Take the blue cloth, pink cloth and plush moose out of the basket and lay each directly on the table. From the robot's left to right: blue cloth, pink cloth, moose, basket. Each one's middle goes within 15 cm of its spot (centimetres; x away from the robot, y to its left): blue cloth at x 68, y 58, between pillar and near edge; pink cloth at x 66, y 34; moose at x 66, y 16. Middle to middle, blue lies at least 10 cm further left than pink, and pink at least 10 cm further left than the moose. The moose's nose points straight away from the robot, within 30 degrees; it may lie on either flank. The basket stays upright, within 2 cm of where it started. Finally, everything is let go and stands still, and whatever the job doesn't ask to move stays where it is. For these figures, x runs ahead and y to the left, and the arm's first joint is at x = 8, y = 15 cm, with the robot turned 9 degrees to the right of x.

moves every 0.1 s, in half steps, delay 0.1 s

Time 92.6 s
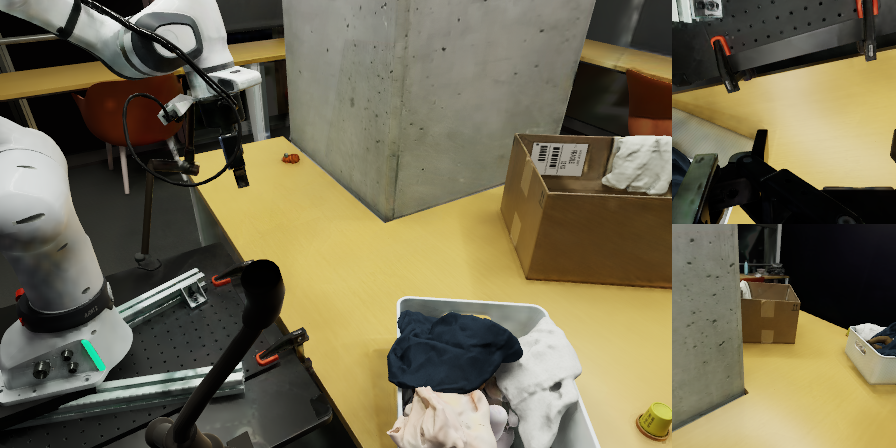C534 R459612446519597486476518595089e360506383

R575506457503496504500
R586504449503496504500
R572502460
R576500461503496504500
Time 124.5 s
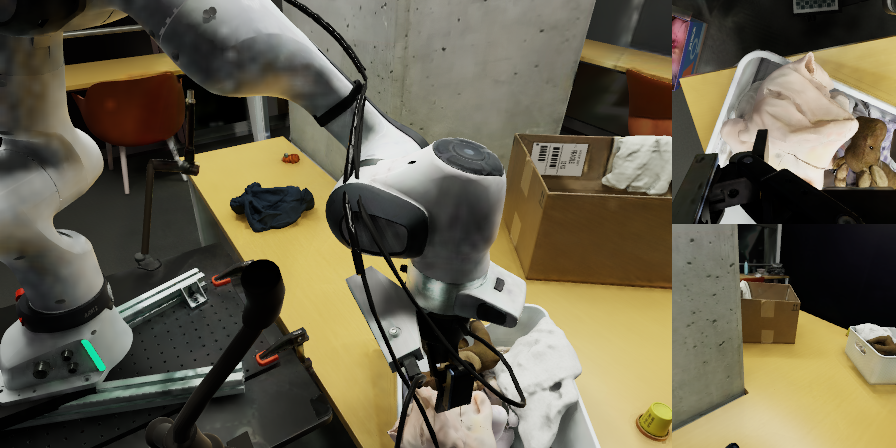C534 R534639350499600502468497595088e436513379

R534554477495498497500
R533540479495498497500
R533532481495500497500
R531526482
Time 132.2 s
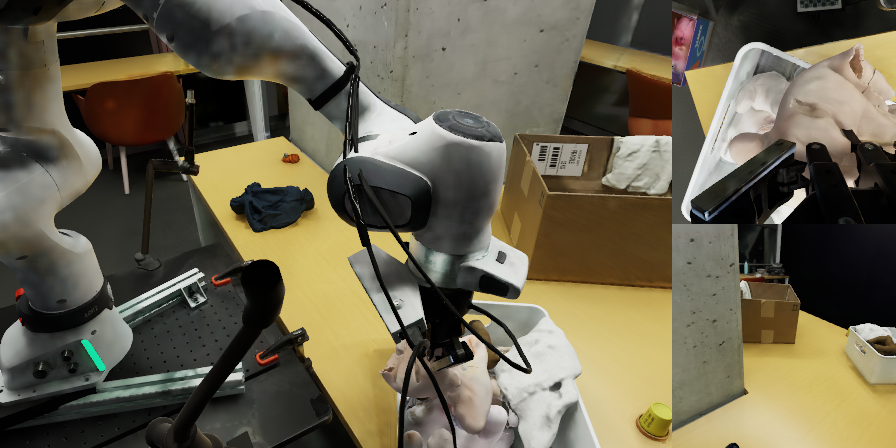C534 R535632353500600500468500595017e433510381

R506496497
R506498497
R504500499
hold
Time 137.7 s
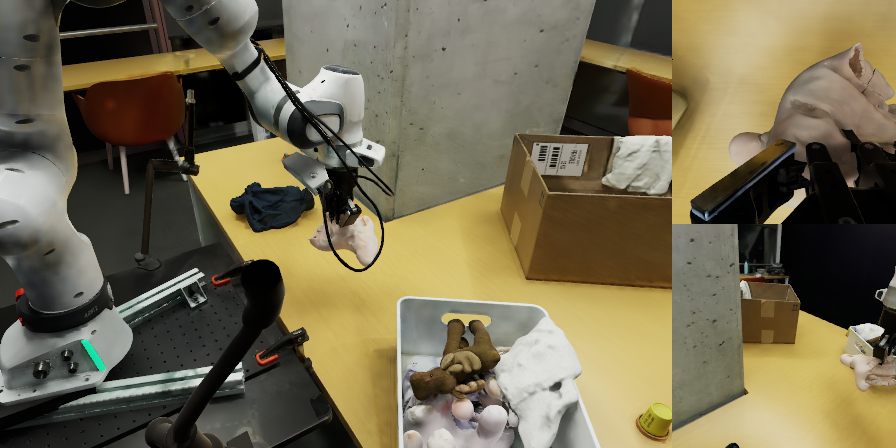C534 R503647458498600499448500586017e428509406

R464536558
R465536560502498498490
R463540570502496498490
R470532557
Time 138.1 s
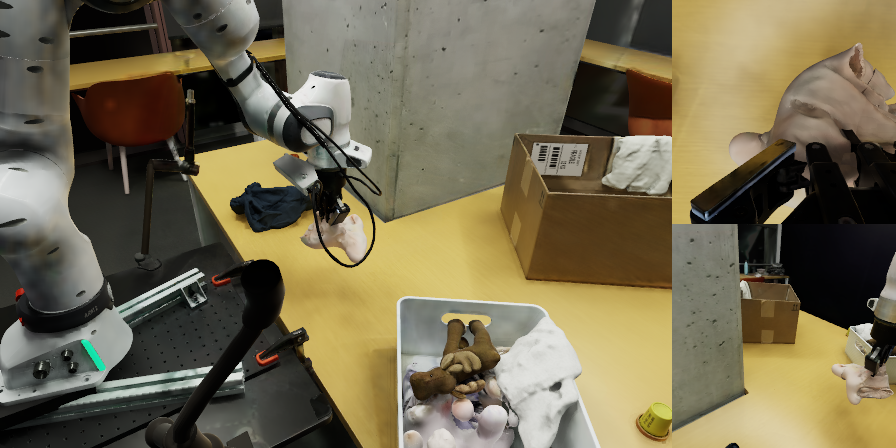C534 R497652467499600499446500584017e430511409

R471536563
R472538565502498498490
R468542576502496498490
R473534560
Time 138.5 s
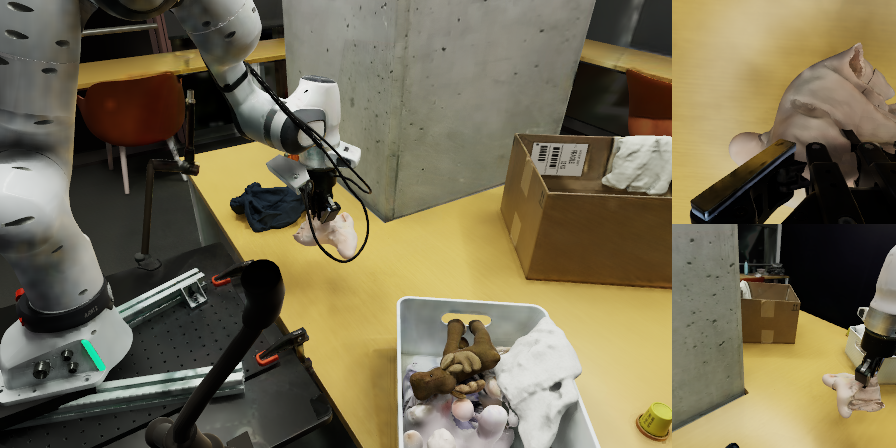C534 R492657476499600499445500583017e433513413

R471538563
R472540565502498498490
R467546574502496498490
R475538558
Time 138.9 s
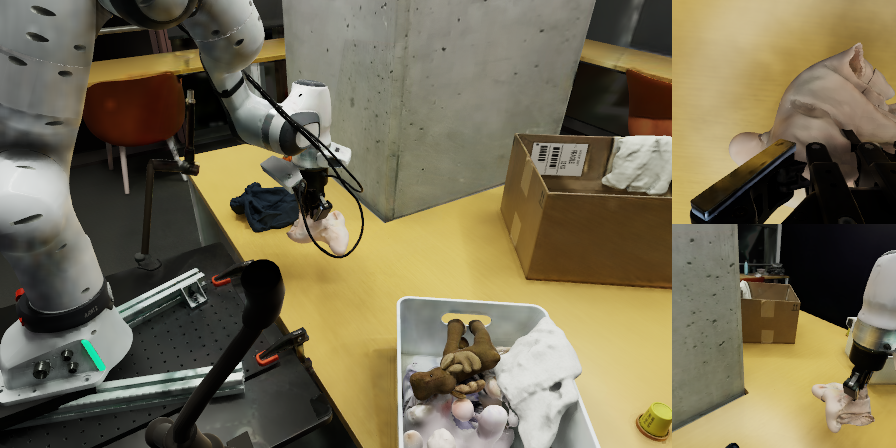C534 R487662486499600499443500582017e435517418

R475546558
R478554555501496496490
R475564560
R482554546
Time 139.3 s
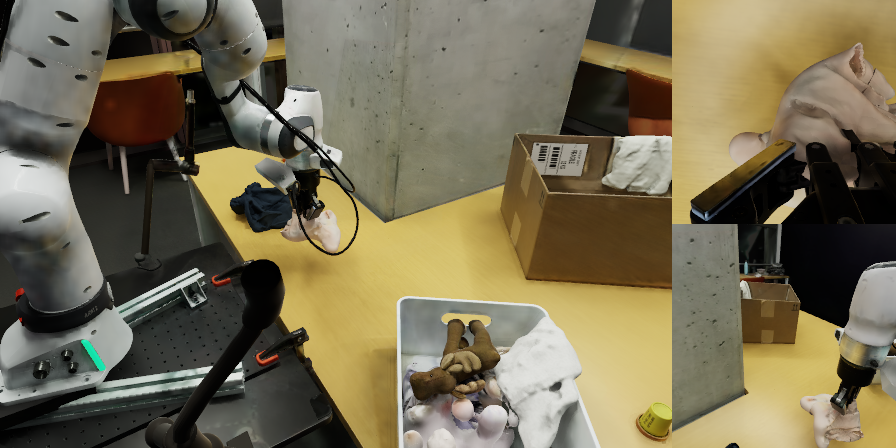C534 R483667495498600500441499581017e437521424

R484564542
R489570537499498496490
R490576534
R492570530
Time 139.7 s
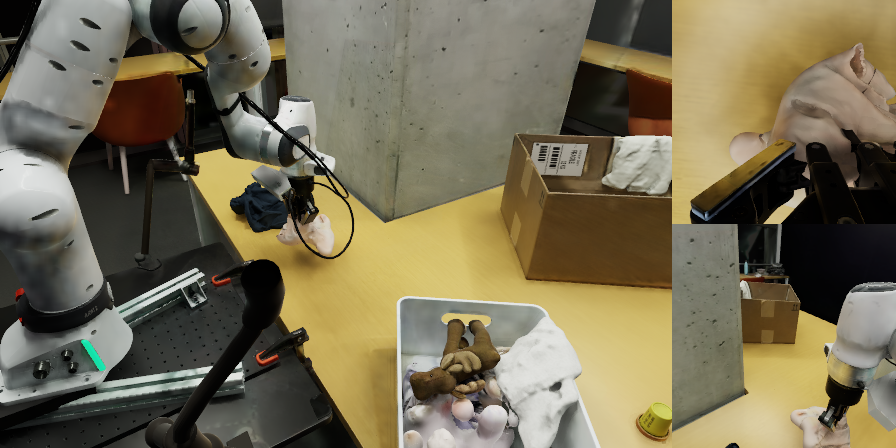C534 R479676502498600500440499580017e440527430

R494564523
R499556516
R504548509
R505540505
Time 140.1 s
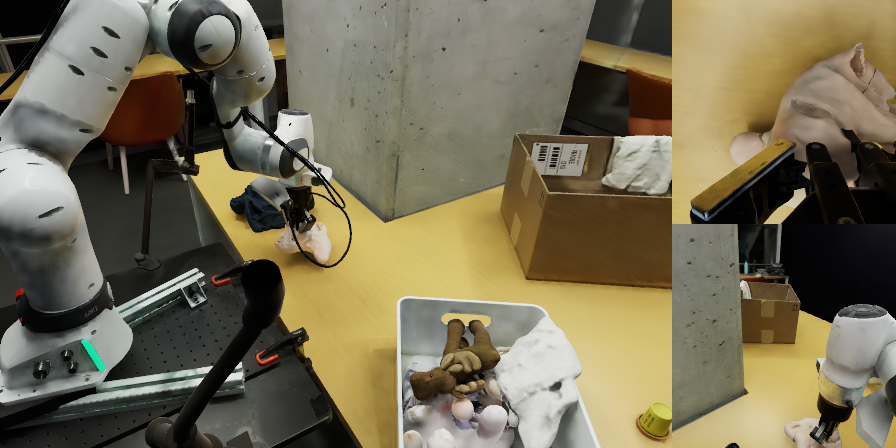C534 R477684505498600500440499580017e442534435

R505534503
R503528504
R503526504
R500526502
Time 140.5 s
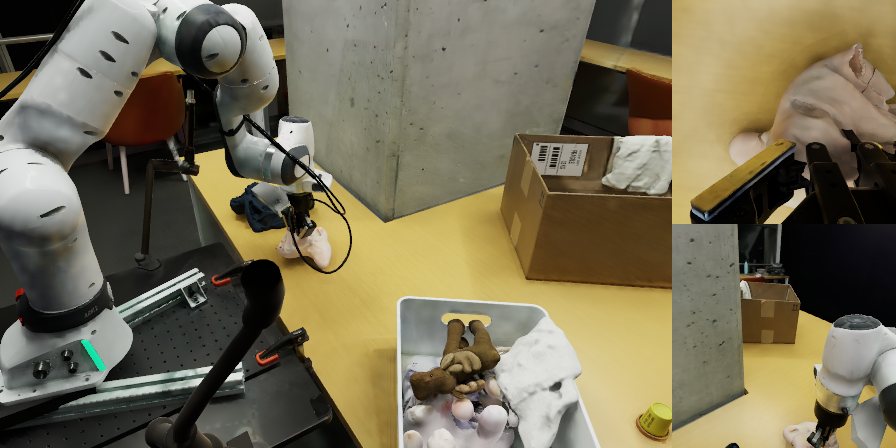C534 R477689506498600500440499580017e443537437

R500526502
R500522500
R502518498
R504514497
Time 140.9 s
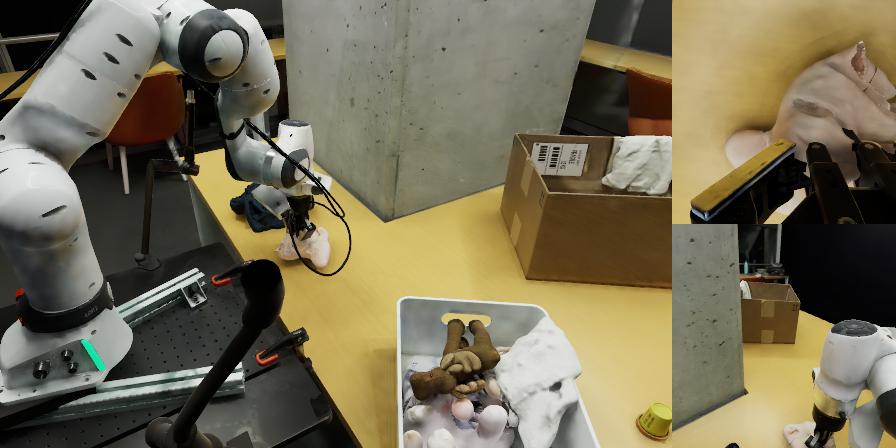C534 R477691507498600500440499580017e444539439

R503510495
R501508496
R499506496
R497502496
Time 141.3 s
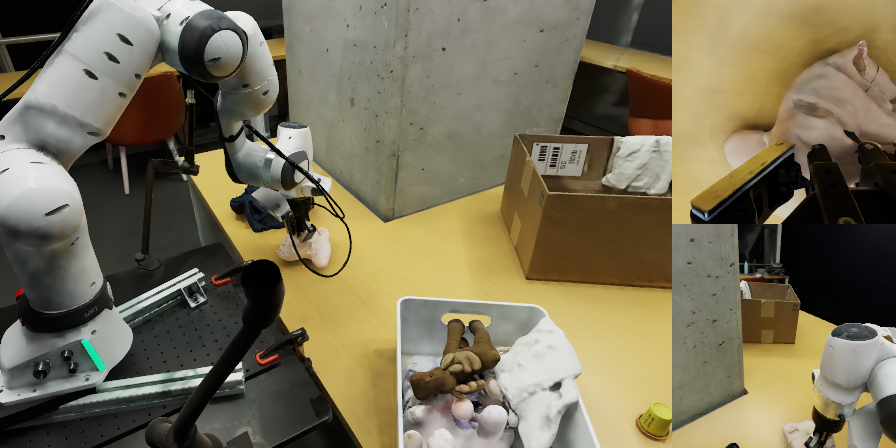C534 R477692507500600500440500580017e443539440

R499500496
R499498494
R499498496
R497498496
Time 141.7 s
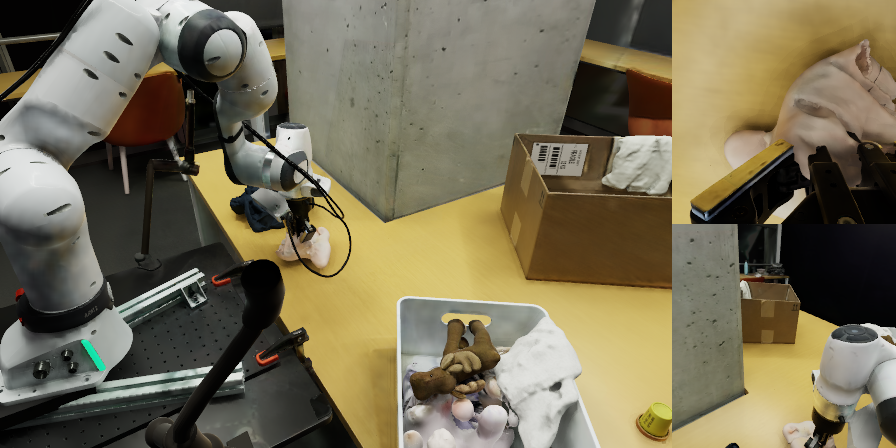C534 R477692507500600500440501580017e443540440

R497498496
R497498496
R497498496
R498498498
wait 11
R498498500500500502540
R498498500500500502540
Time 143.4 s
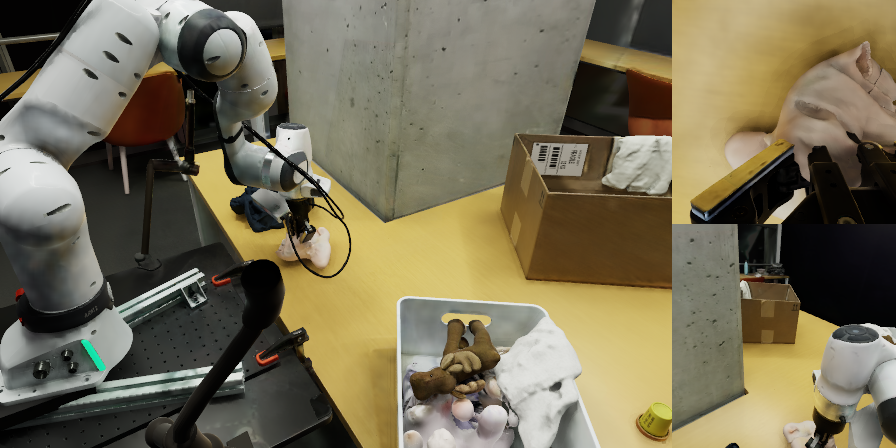C534 R477692506500600500440501580017e443539440

R498500500500500502540
R498500498500500500540
R498500498500500500533
R498500500500498500524
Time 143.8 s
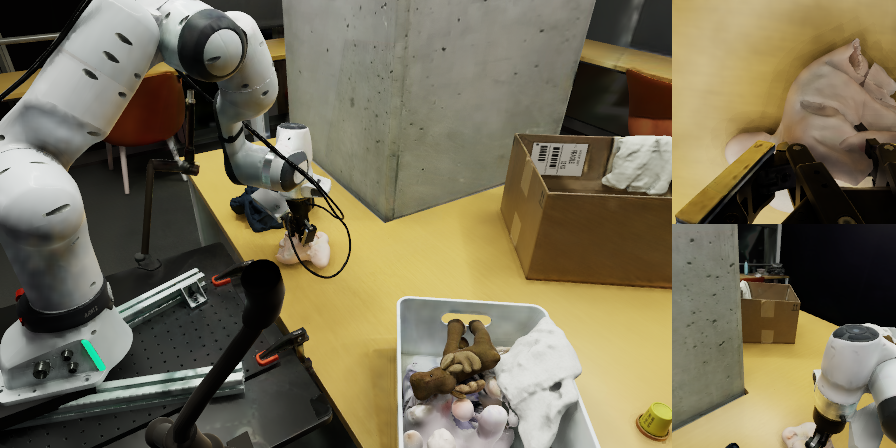C534 R477692506500600500440500580043e443539440

R500500502500498500515
R500500502500500500505
hold
hold
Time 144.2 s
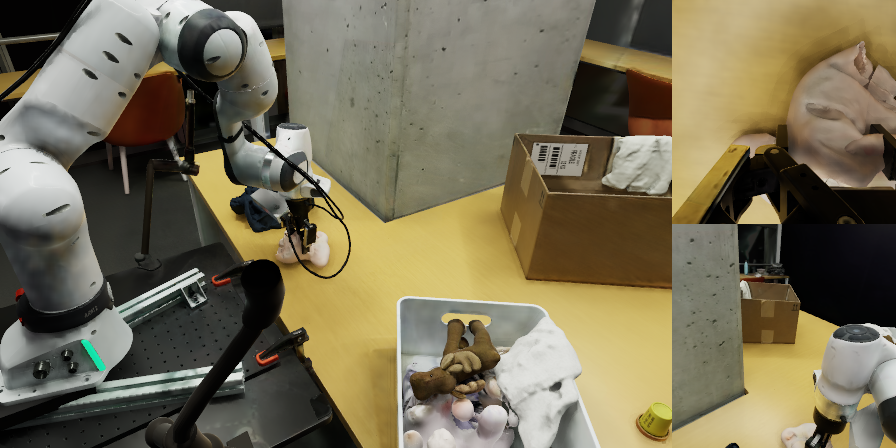C534 R477692506500600500440500580062e443539440

hold
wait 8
R503478495500502500527
R504456491500504500527
R506418478500508500525
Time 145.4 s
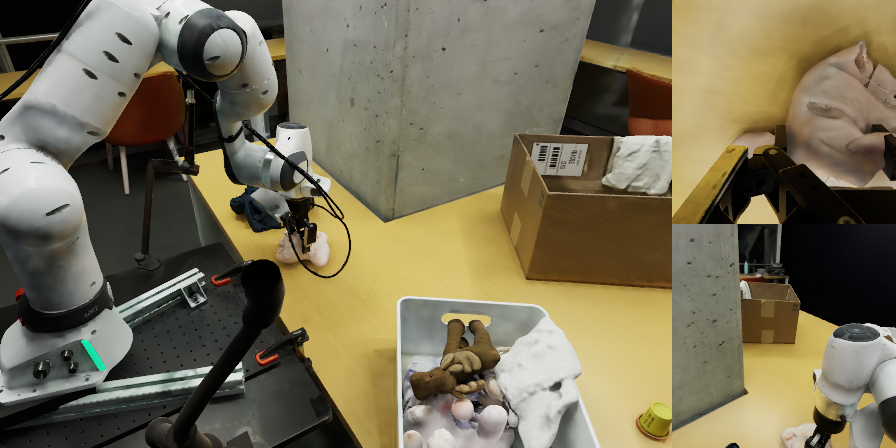C534 R477692506500600500440500580069e442538439

R505386464498512502515
R509366443496514503506
R512356426496516503500
R520366402496516503500
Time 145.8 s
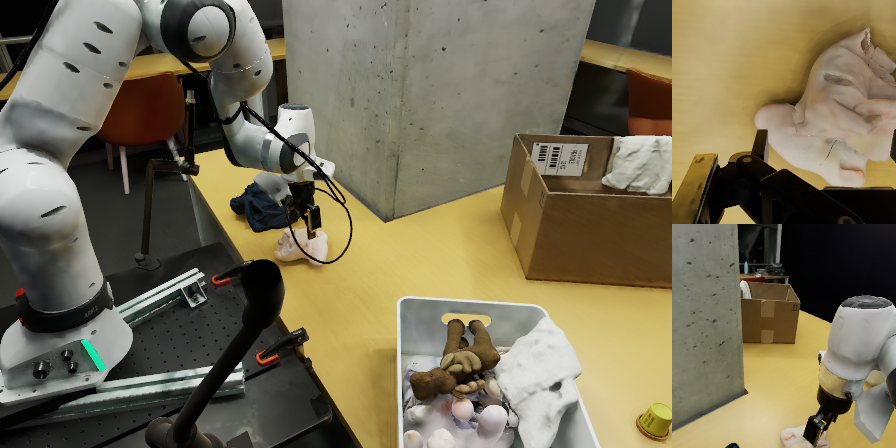C534 R481677505501600501445500583089e439529433

R525378387496514503500
R526408383497512505500
R525432389499510504500
R523450398499510504500
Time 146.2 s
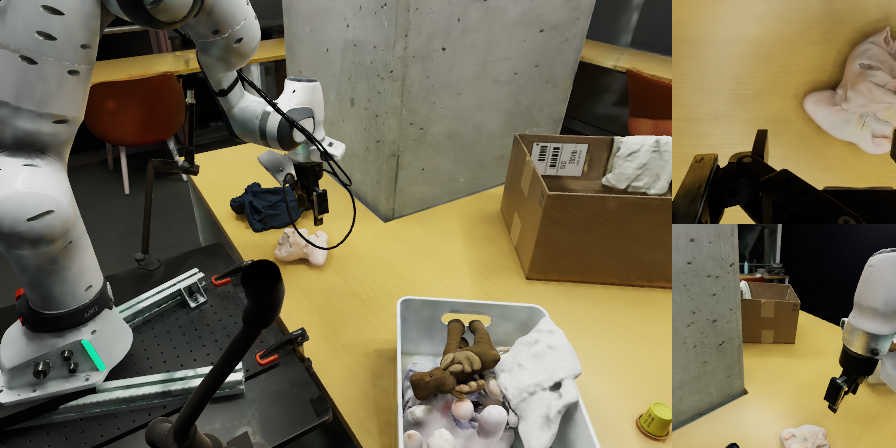C534 R487660491501600500452500588089e433517422

R511470429499506504500
R512474435499506504500
R517474431499506504500
R526470422499508504500
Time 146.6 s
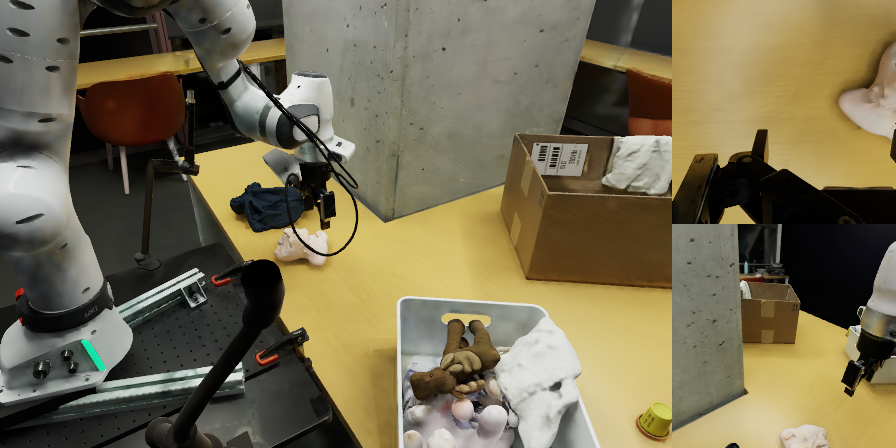C534 R491655480501600500456500590089e430512415

R520474437498506502500
R524472432498506502500
R523472428498506502500
R529468419500506502500
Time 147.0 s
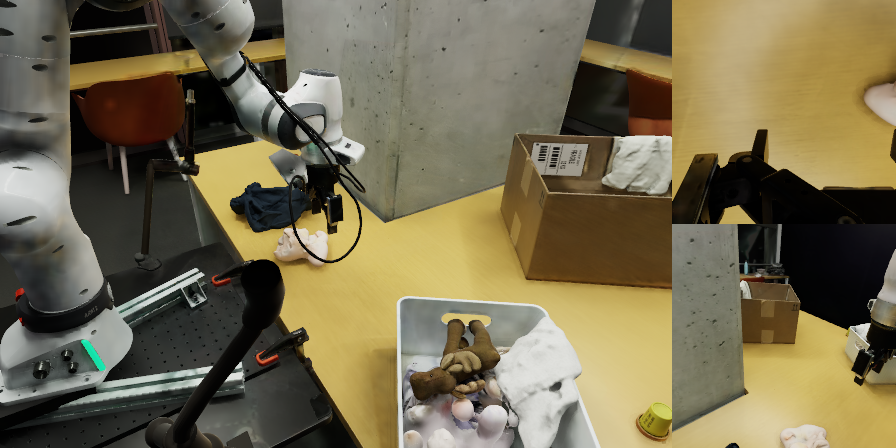C534 R496651470501600500459500591089e429510411

R524474432
R525474428500506502500
R526474426499506504500
R531472419499508504500
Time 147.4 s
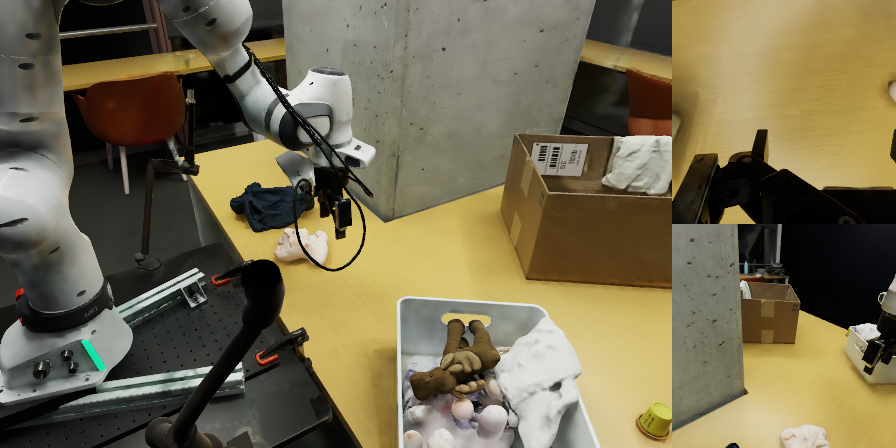C534 R501648461501600500462500593089e427508407

R524476434498506502500
R527478432500506502500
R527478430500506502500
R533476418501508504500
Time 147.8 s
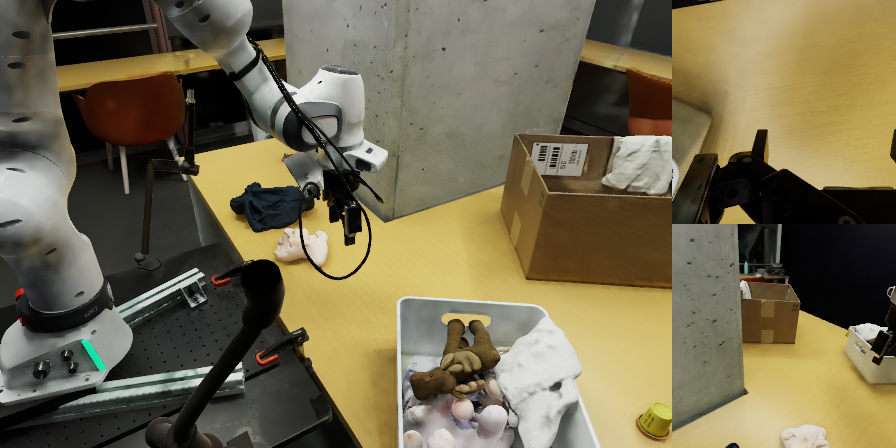C534 R506645451501600500466501594089e425507404

R524480434501506504500
R528480433501506504500
R531480431500506502500
R538480423500508502500
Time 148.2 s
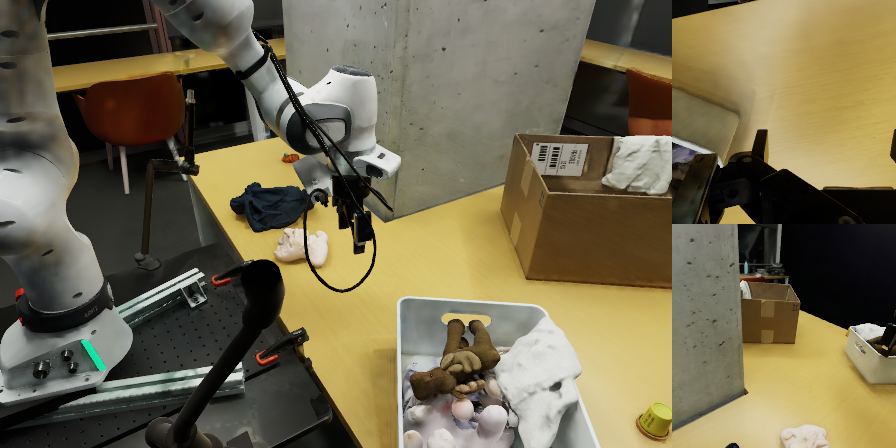C534 R511643440501600500469500595089e424506401

R531482439500506502500
R535484436501506504500
R538484434501506504500
R544484424501508504500
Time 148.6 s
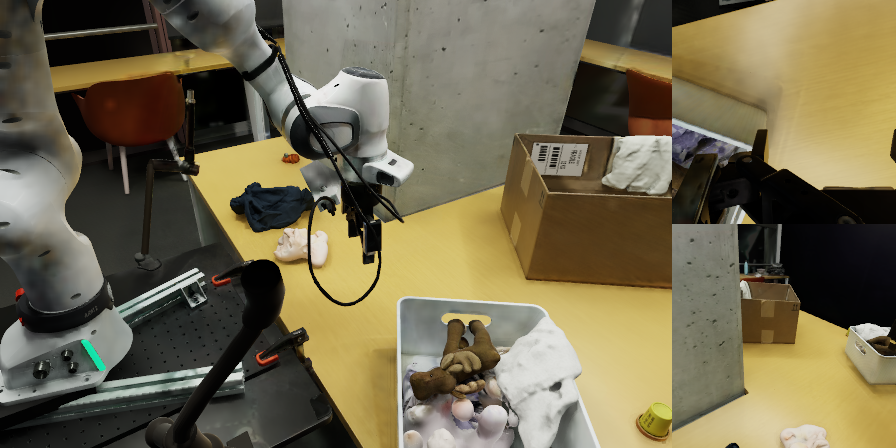C534 R515641430501600499473501596089e424506399

R538486442501506504500
R541488439503506504500
R543492437503506504500
R549494425503508504500
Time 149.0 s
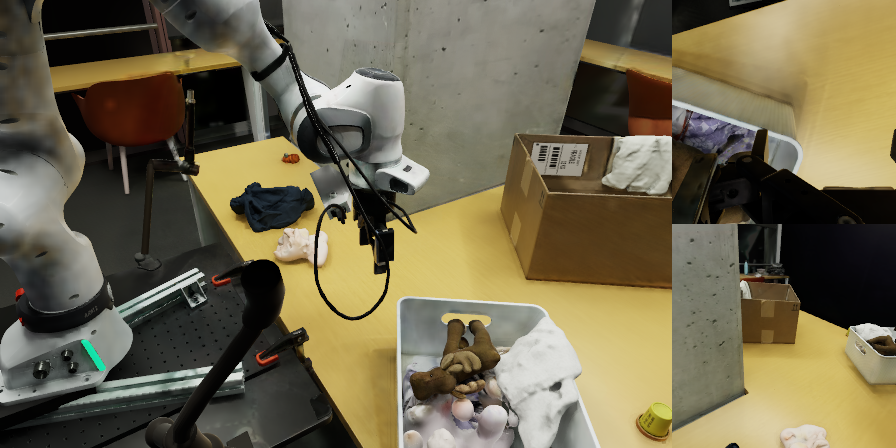C534 R520639420501600499477501597089e425506396

R542498441501506504500
R545502438501506504500
R549506436501506504500
R555508426503508504500
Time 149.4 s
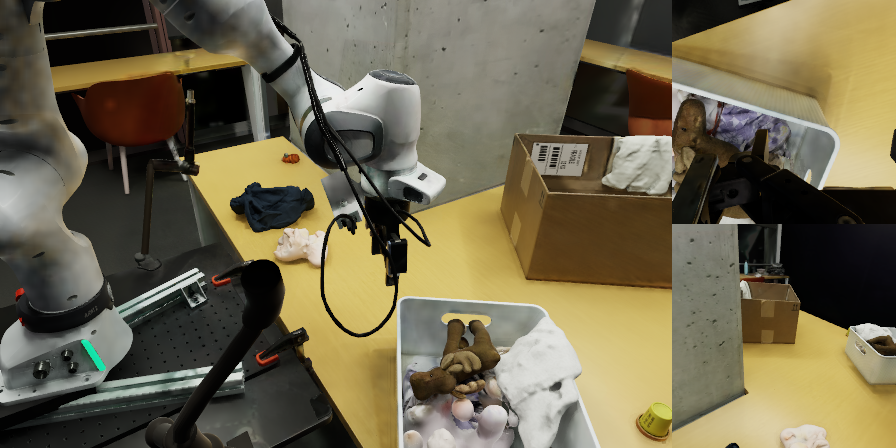C534 R525637410502600499480501598089e426506394

R545508440503506506500
R549510436503506506500
R550508433503506504500
R557508426503508504500
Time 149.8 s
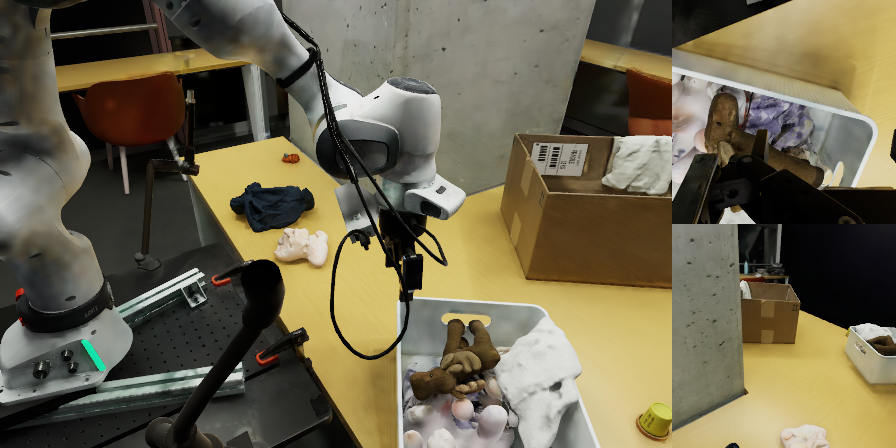C534 R530637400502600499484501599089e429508392

R546508442501506504500
R549516438501506504500
R551522435503506504500
R557528424503508504500
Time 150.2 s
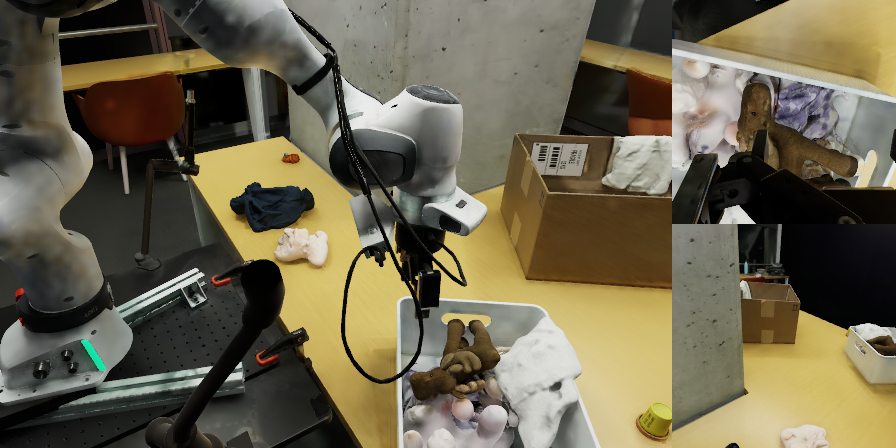C534 R536637390502600499488501599089e433510390

R545524440503506506500
R541546447503504506500
R539564458503504504500
R539582458
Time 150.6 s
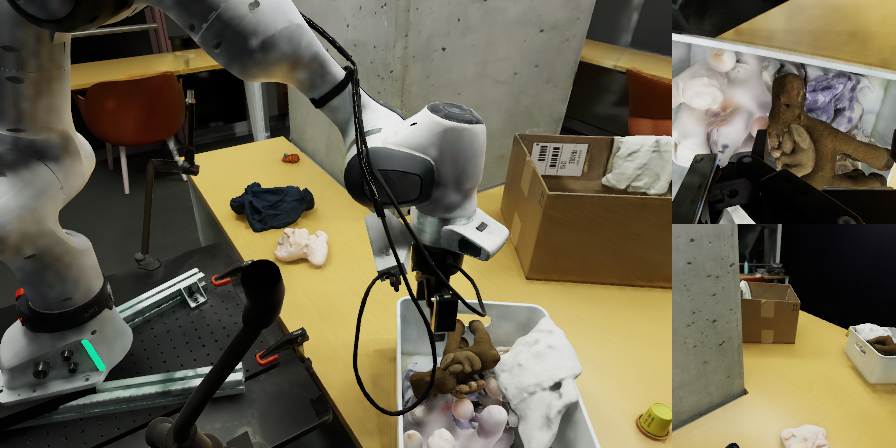C534 R540640381501600499492501600089e438513387

R536598466
R534604475
R530602486
R527586491
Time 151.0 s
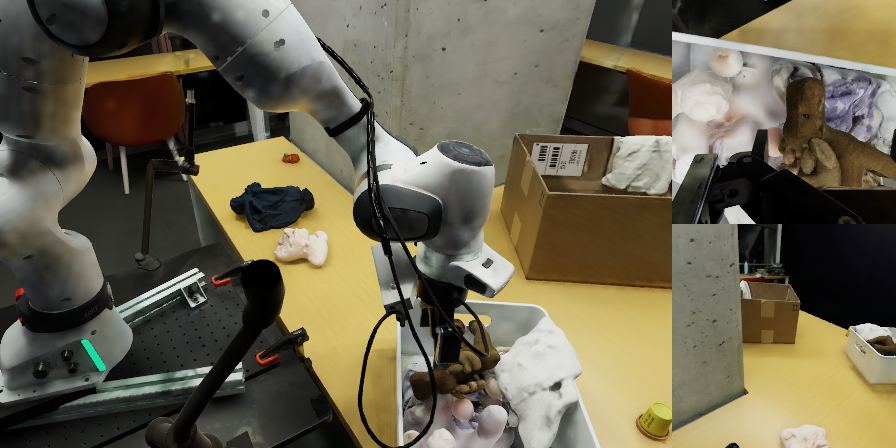C534 R542652377499600500493500600089e445519386

R525570493
R523558493
R523548493
R521544494
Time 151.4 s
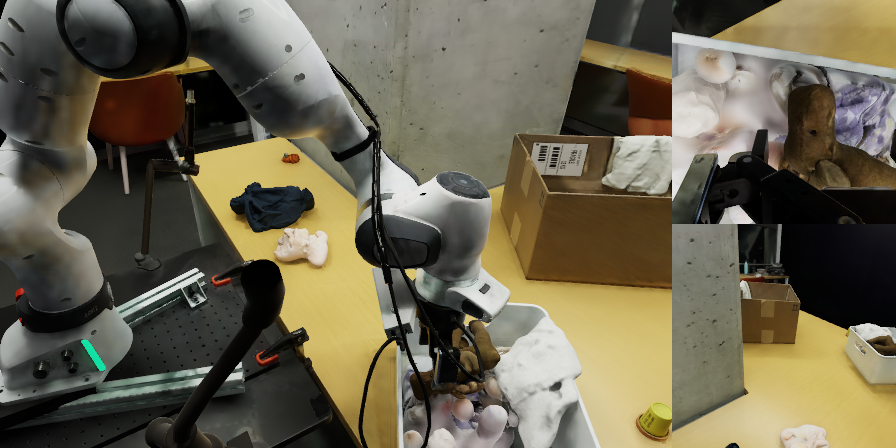C534 R543662377499600500493500600089e451524385

R521538494
R519536494
R519534492
R519534492
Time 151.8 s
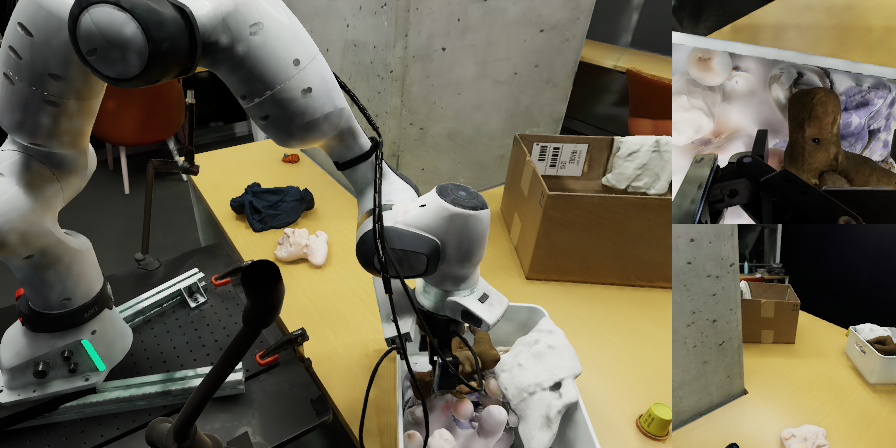C534 R543666377499600500493500600089e453526385

R519534492
R517528493
R517522493
R517518493
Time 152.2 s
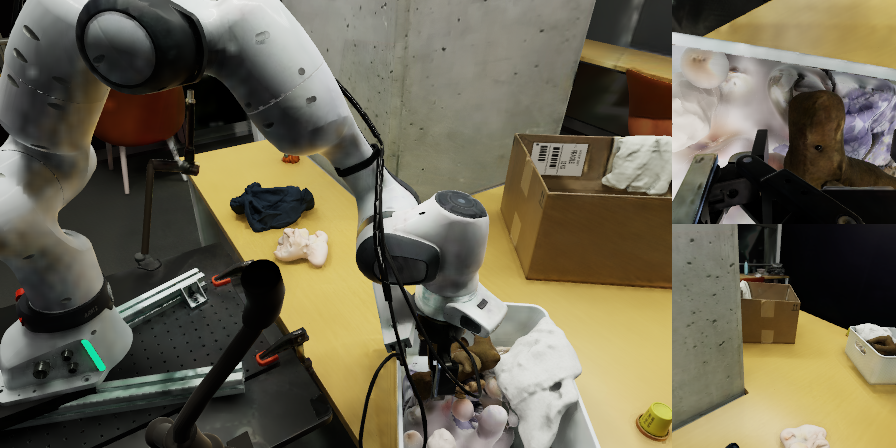C534 R543669377499600500493500600089e454527385

R517514493
R517514493
R515512493
R509510496
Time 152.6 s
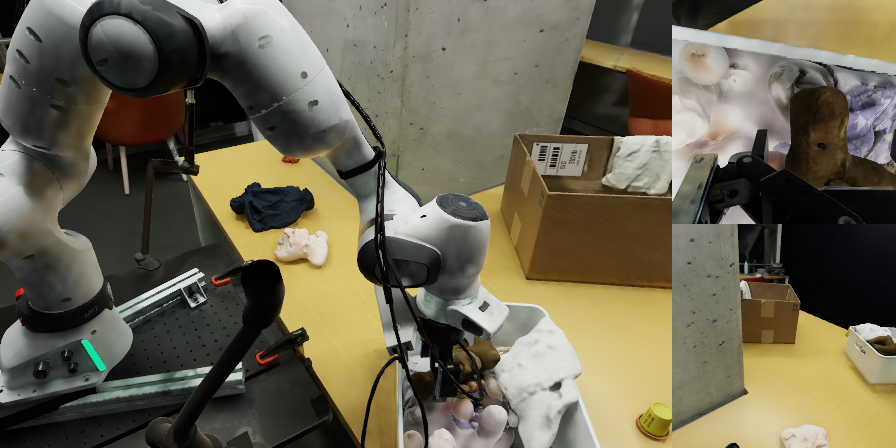C534 R544670376500600500493500600089e455528385

R506506497
hold
hold
hold
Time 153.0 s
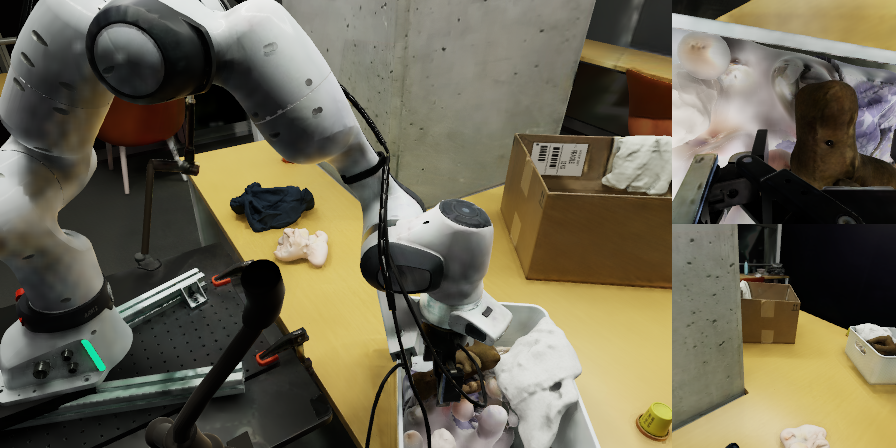C534 R545671376500600500493500600089e456530384

R498496500
R498498500
R496498501
R496498501
R496498501
R496498501
R496498501
R496498501
R496498501
R496498501
R496498501
R496498501
R496498501
R496498501
R496498501
R498498500498500500460
R498496500498500500460
R498498502500500500460
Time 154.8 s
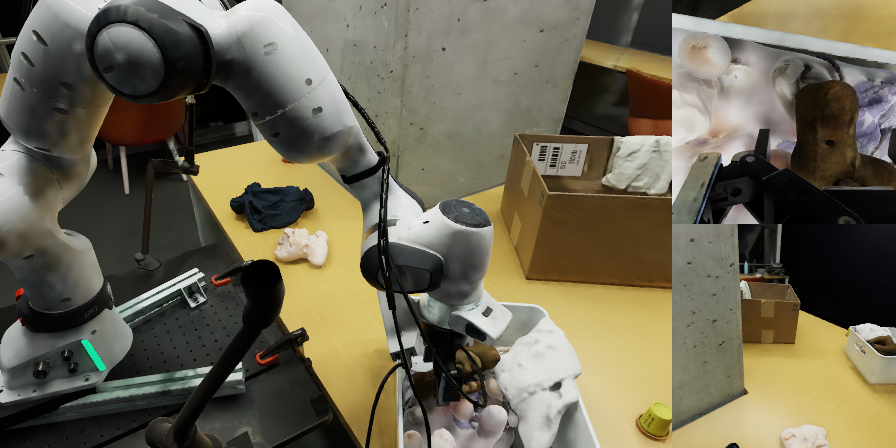C534 R545671376500600500493500600081e456530384

R498498502500500500460
R500500500500500502460
R500500500500500500460
R502500502500500500460
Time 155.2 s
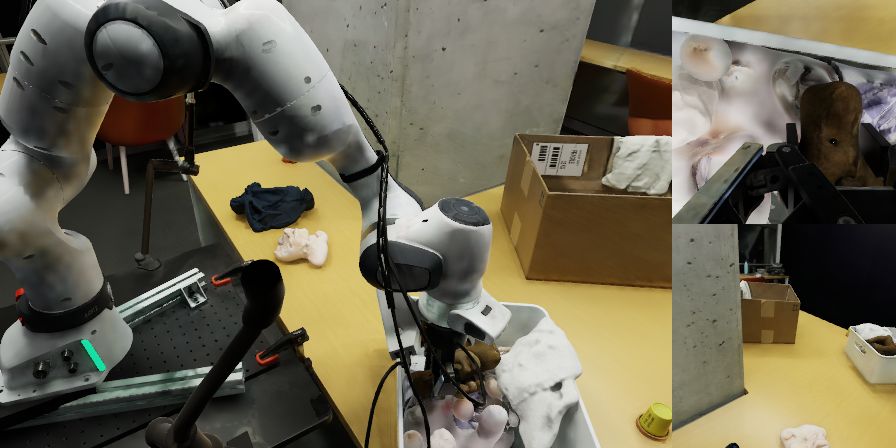C534 R545671376500600500493500600049e456529385

R502500500500500500460
R502500500500500500460
R502500500500500500460
hold
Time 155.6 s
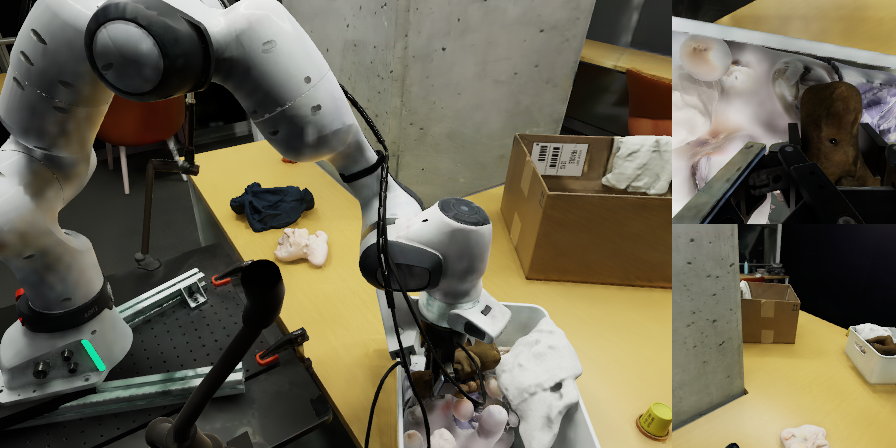C534 R545671376500600500492500600047e455529385

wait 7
R502480500
R502460500
R502422500
R498392500
R490368510
R483356518
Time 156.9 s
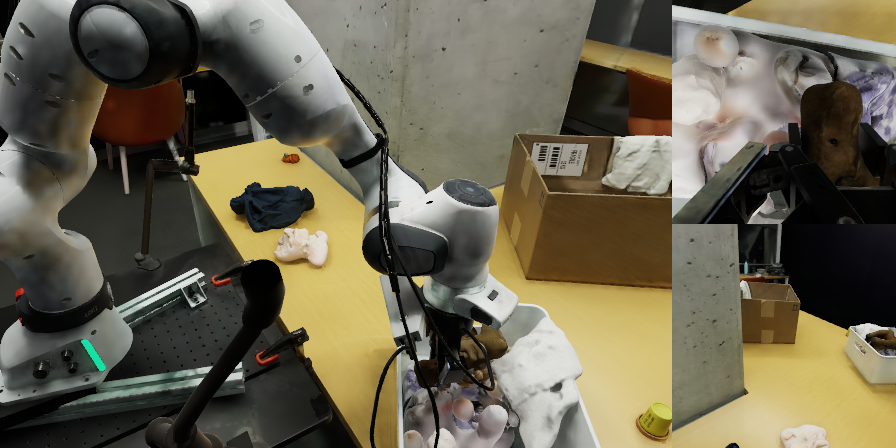C534 R547661376501600500492500600047e452525385

R474366534
R464380544
R464424537
R468462525
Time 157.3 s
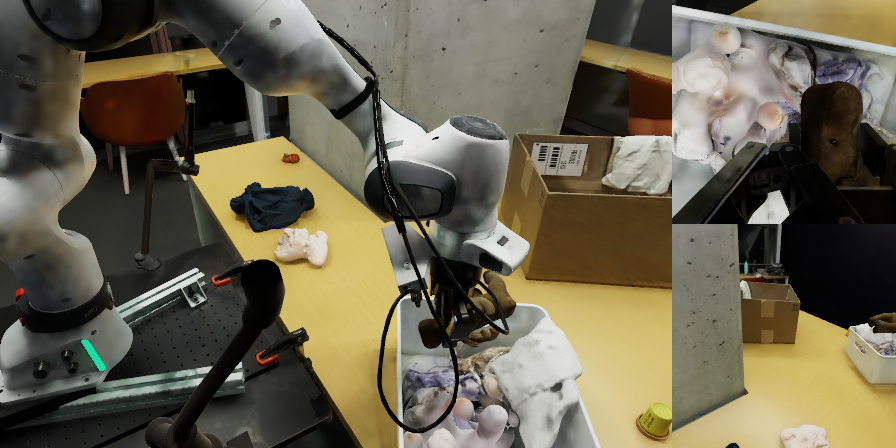C534 R546641380501600501491499600046e443516387

R476492511
R480506502
R485508499
R489506498
